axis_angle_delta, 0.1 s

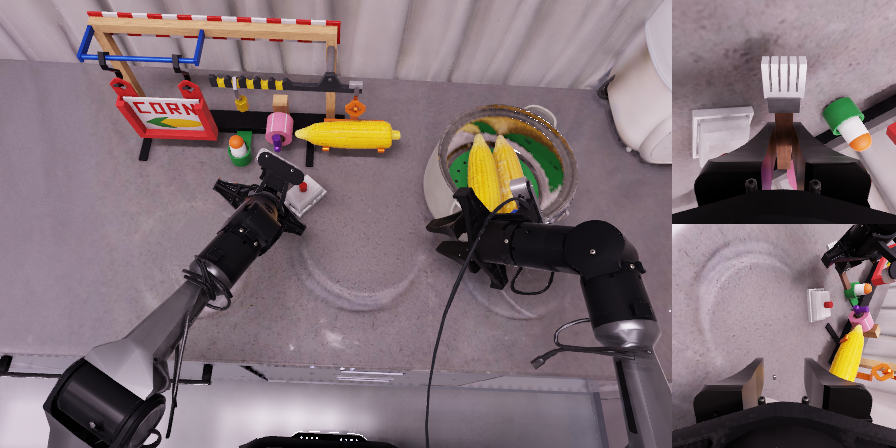R 389 -165 172, 36 60 -72, 56 48 67, 35. L 494 128 69, 60 12 -79, 32 87 37, 12. Camera 139 0 772, 40 -1 -91, 3 -100 2

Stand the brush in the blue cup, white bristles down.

right position: -0.8 2.3 1.3; rotation: 0.72 0.59 0.36 5.1; gripper: 3.4
left position: -1.8 -6.9 3.8; rotation: 0.27 -0.59 -0.77 16.3; gripper: 0.0
